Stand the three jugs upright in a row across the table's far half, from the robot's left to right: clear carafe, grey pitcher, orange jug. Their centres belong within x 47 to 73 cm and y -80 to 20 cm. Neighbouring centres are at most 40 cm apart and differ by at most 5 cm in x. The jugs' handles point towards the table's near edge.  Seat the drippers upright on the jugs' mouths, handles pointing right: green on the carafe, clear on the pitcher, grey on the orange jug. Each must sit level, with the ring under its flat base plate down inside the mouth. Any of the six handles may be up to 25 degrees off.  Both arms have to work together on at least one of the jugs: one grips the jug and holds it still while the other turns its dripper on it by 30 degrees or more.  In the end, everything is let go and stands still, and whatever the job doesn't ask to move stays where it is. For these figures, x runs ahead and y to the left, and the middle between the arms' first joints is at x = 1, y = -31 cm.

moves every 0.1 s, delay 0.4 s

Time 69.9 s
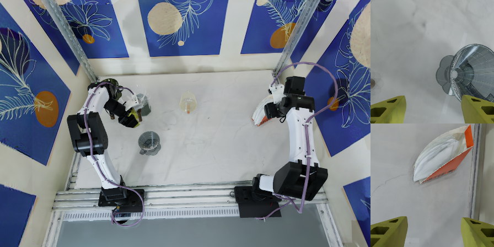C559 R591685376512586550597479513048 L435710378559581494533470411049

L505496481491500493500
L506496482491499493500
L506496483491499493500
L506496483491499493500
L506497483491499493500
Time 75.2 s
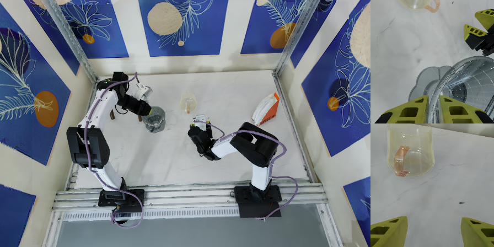C559 R508726385496537593599488509048 L454694383559579515569459441007

R496498505509504504500 L541490567502462499494
R500495502506503503500 L534499564504462498494
R502494500504503502500 L525509556504464498494
R502495499503503501500 L521512553506467498494
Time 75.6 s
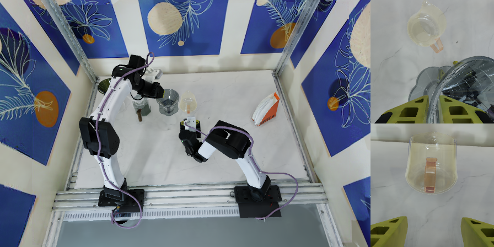C559 R497730392497522598600497503048 L468686401553581527583458463007

R502497499503503500500 L514509544508474498494
R502497499502503500500 L510504537510480497494
R502498499502502500500 L505494527511486497494
R502499499 L505489522511490497494
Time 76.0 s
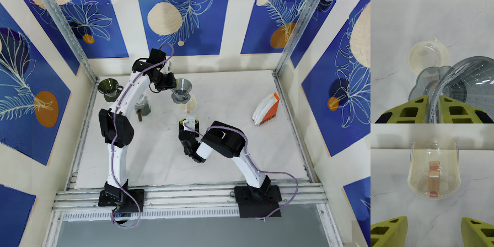C559 R496730393498517598600500502048 L480691416540583539591460491007

R502499499 L505490516509494497494
R501499498 L506489514508496497494
R502499499 L506489512508496498494
R502500498 L506489512508497498494
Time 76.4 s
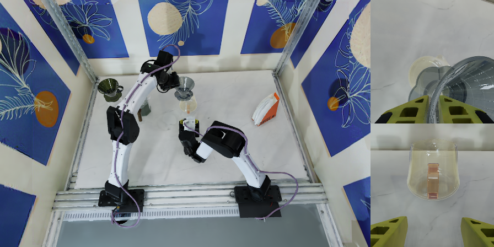C559 R496729393498517599600500502048 L482696422533583546592460506007

R501500498 L506489512508497498494
R501501498 L507489511507497498494
R501501498 L506489511507497498494
R501501498 L506489511507497498494
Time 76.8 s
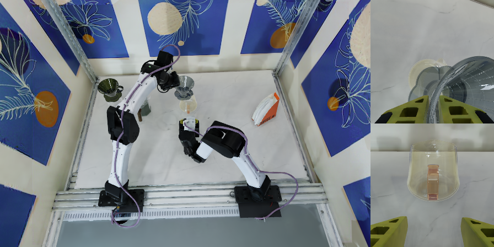C559 R496729393498516599600500502048 L482696423533582547591460507007

R501501498 L506489511507497498494
R501501498 L506489511507497498494
R501501499 L506489511507497498494
R501502499 L506490510507498498494
R502502500 L506491509506498498494
L504493506505499499494
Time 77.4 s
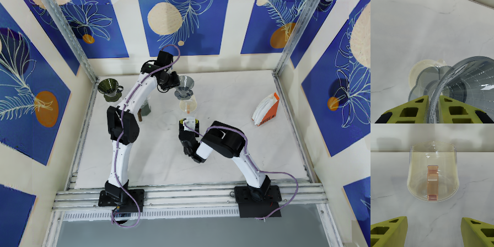C559 R496729393499516599600500501048 L481696423532582547591460507007

L502495504503499499494
R501502500 L501496503
R501502500 L501497502
R501502500 L501497502
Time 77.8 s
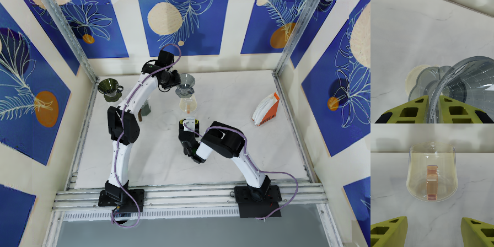C559 R497729393500515599600500500048 L483694425532580551591458507007

L501497502
L501497502
L501497502
L501497501
L500498500
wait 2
